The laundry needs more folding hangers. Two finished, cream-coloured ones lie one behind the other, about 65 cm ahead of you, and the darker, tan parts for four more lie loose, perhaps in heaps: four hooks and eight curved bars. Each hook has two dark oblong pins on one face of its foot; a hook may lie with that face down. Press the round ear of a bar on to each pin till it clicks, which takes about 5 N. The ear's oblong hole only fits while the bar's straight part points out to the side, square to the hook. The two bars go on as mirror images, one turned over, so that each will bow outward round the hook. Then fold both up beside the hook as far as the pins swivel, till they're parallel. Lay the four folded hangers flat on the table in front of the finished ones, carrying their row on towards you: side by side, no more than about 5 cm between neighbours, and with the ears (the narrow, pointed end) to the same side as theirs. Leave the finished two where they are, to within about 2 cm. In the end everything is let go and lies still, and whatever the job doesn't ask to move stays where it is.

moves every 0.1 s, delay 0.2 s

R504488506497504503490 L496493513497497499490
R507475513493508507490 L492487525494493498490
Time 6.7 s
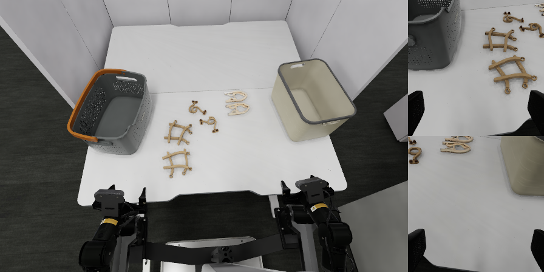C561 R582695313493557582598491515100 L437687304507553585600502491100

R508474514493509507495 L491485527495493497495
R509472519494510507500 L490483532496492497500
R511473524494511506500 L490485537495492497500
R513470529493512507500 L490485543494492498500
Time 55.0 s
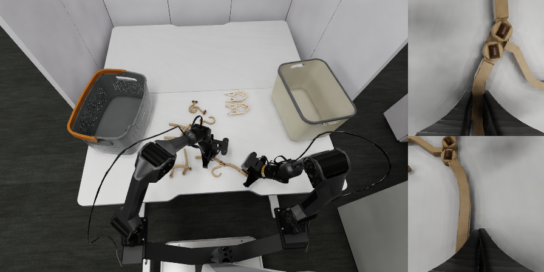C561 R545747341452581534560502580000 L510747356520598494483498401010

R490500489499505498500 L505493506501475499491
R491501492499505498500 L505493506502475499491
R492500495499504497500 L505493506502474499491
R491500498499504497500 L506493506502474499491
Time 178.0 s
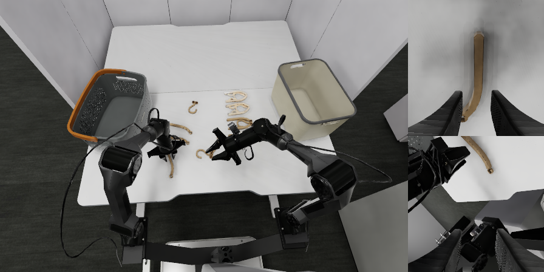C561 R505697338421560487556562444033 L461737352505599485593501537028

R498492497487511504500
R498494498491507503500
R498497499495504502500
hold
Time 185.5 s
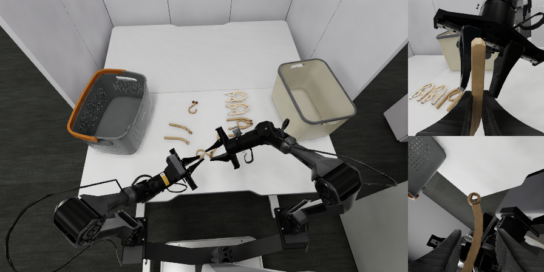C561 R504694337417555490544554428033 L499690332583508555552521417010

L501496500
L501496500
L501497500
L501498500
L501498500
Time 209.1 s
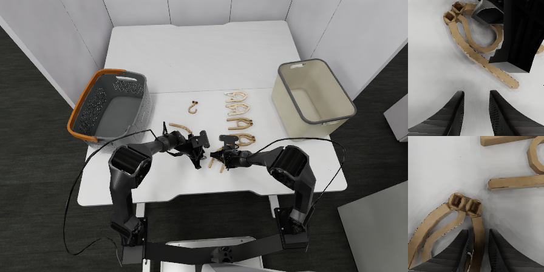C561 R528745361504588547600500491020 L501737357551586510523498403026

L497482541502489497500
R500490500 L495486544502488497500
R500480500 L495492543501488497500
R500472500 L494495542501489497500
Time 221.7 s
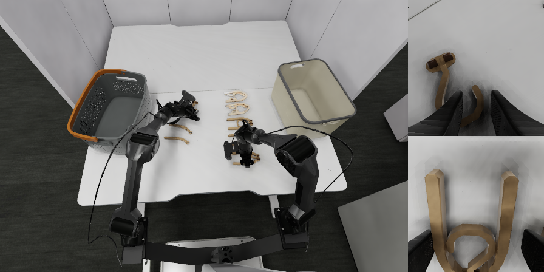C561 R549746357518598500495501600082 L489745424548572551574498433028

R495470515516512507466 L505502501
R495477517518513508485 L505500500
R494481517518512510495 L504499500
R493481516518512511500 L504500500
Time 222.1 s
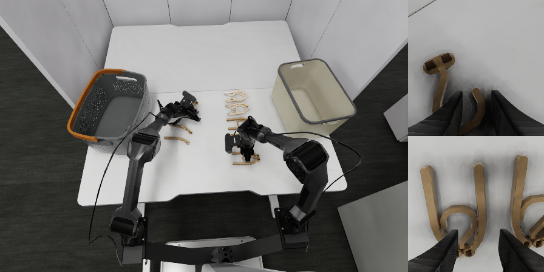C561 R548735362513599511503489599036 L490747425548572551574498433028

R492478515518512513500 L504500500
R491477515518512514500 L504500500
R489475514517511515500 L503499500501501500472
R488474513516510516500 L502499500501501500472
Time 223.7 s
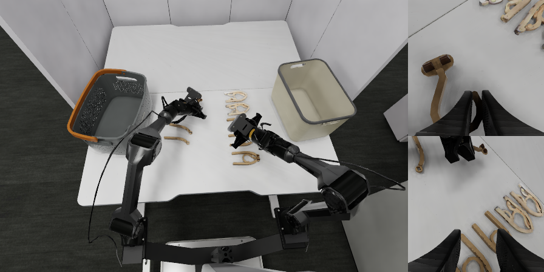C561 R533702374464564568564465568034 L498733419548570552575497434010

R490482491503499512500 L517485479501496497491
R490480489503499514500 L517484475500495497491
R488477487504498516500 L520483468500494496491
R491482490503498512500 L517485477501496496491
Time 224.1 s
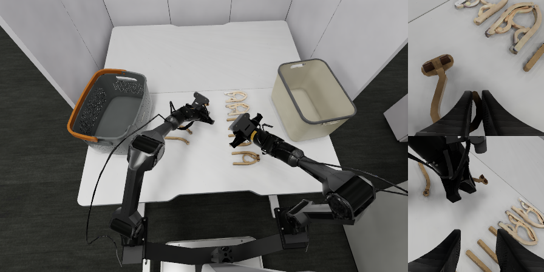C561 R530696372455556570569472566034 L506731410548570553577495436010

R491482489502498513500 L514487475501497497491
R491481487502498514500 L512488471500496497491
R490478484502498517500 L513488464500495497491
R492483487501498513500 L511489474501496497491
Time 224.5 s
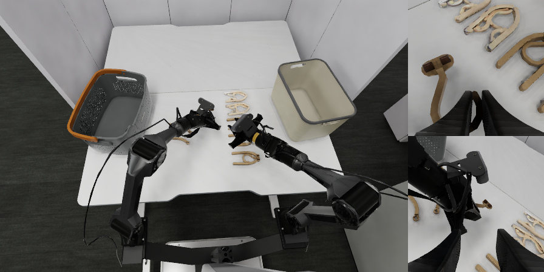C561 R528690370447547571571478567034 L512729400548569554579492439010

R491482486500497514500 L508491472501496497491
R491481484500497515500 L505492469500495498491
R490479480500495516500 L505493462500495498491
R492484484501496511500 L505492472501497498491
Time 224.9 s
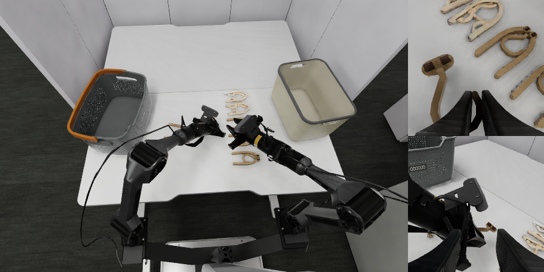C561 R525685366440538570572488568034 L516728390547569555582490443010

R492484483500496512500 L502494472501497498491
R492483480500494513500 L498496468501495498491
R491480477499493516500 L496498461501495499491
R492484482499495512500 L498497472502498499491
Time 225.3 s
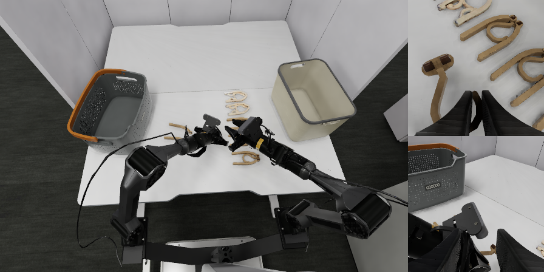C561 R523680362433530568570497571034 L517727378545569557584489447010

R493485480499494511500 L495497473502498500491
R494485478499494512500 L492498471502497500491
R493482473498492514500 L489500464502496501491
R494486479499494511500 L492499474502497500491
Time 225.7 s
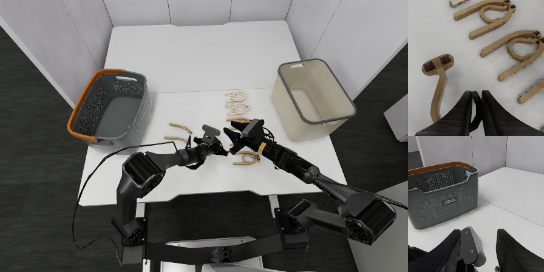C561 R521675356426521564566508574034 L516729367542570558586490450010

R494487478498493511500 L489500475502496500491
R494487475498492511500 L484502473502495500491
R494484471496490513500 L481504467502495501491
R495488477497492510500 L486502477501497500491
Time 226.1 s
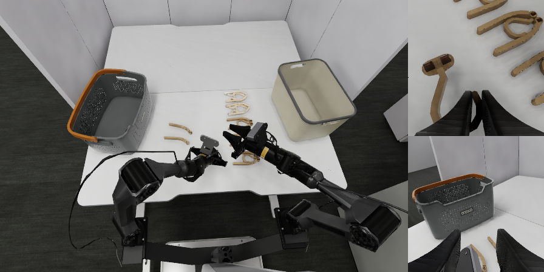C561 R520670350420513559560517578034 L513731356539570560588492452010

R495488475497492510500 L484505479502497501491
R496489472497491510500 L480508478502497503491
R496487469496490511500 L477511473503497504491
R496486463495487513500 L481515479503498503491
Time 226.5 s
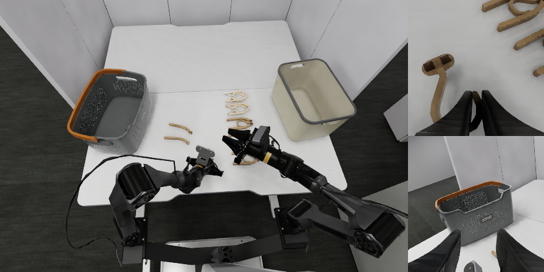C561 R518666343414505551551526582034 L507734347534571561589495455010

R497487462495486512500 L486517488502497502491
R497489464495487511500 L491518494
R498493475496491507500 L495513497
R499495480497493505500 L498511498
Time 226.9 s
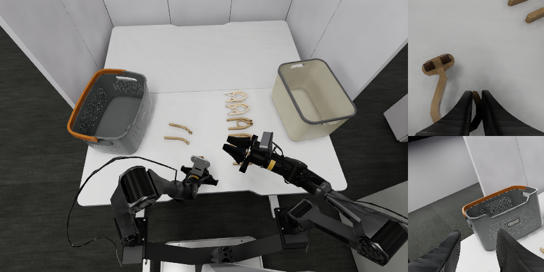C561 R517662333408496540536536586034 L501739340529571564591499459010

R500496482497494505500 L500509499
R500497481497493505500 L500509499
R500497482497494504500 L500508499
R500497484498494503500 L500507500
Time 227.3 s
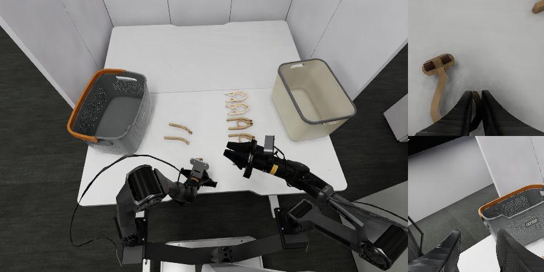C561 R517660327406492534528542587034 L500742340529571564591500459010

R500498486498495503500 L500507500
R500498486498495503500 L500506500
R500498486498496503500 L500506500
R501498488498496503500 L500505500
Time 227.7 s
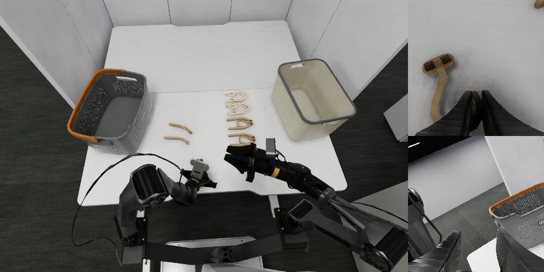C561 R517659323405490529522544587034 L501744340529571564591500459010

R500499492499497502500 L500504500
R500499494 L500502500
R500500495
R500501496
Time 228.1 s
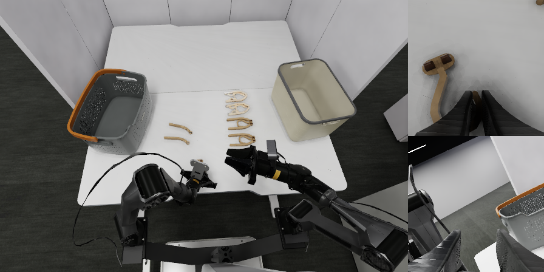C561 R517659321404488526518546587034 L500746340529571564591500459010

R501501497
R501500497
R500499498
hold
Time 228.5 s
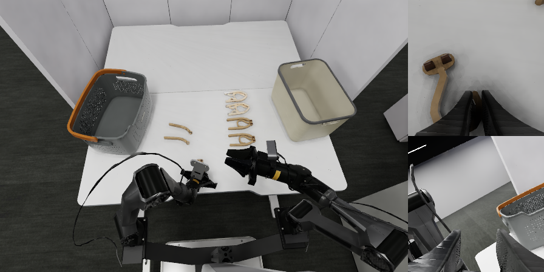C561 R517659320404488526517547587034 L501746340529571564591500459010

hold
hold
L500500500500500500519
L500500500500500500519
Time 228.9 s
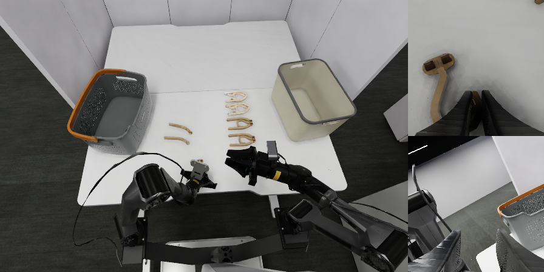C561 R517659320404488525517547587034 L501746340529571564591500458010

L500500500500500500514
hold
hold
hold
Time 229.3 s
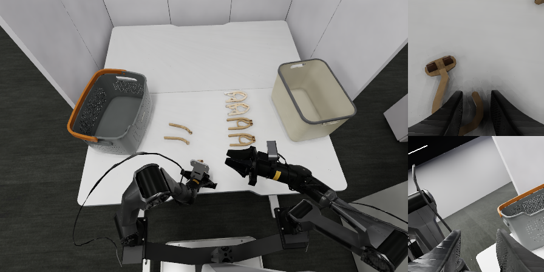C561 R517659320404488525517547587034 L501746340529571564591500458028

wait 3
L500486500
L500471500
L509462504497498494500
L518461507493495487500
L526469512489492482500
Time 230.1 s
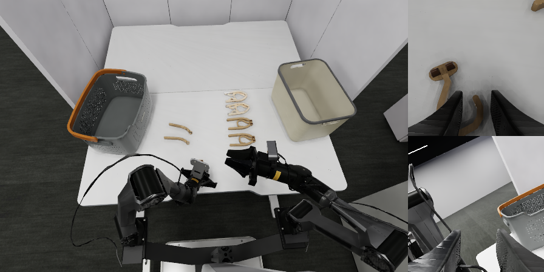C561 R517659320404488525517547587034 L501741340529571564591501458028

L528475515487492480500
L528480517486491479500
L528481518485491479500
L527481521485491481500
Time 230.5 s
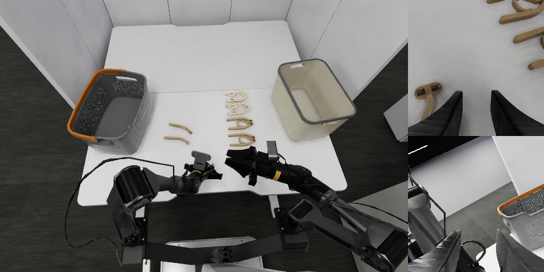C561 R517659320404488525517547587034 L507733344536571560592481466028

L525483523484492482500
L520486524483491484500
L517488525482491485500
L513489527482490487500
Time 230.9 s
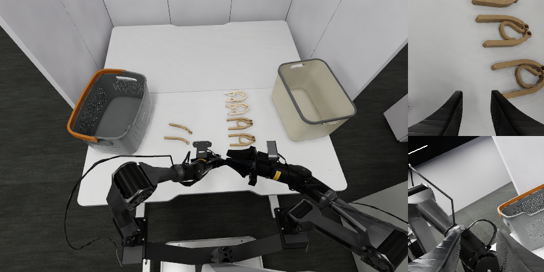C561 R517659320404488525517547587034 L515728351546571553588457482028

L509490529481489488500
L503491531481489489500
L499492532480488490500
L493495533481487493500
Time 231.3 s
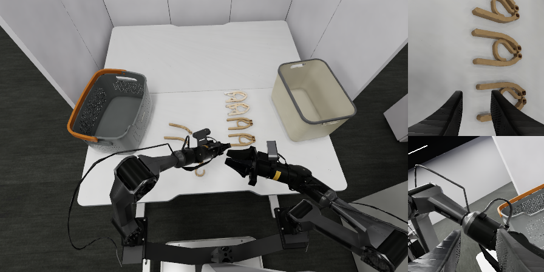C561 R517659320404488525517547587034 L519725361550574546582442503028

L489496533481486495500
L482498533481485497500
L478500533481485498500
L473502531482484499500
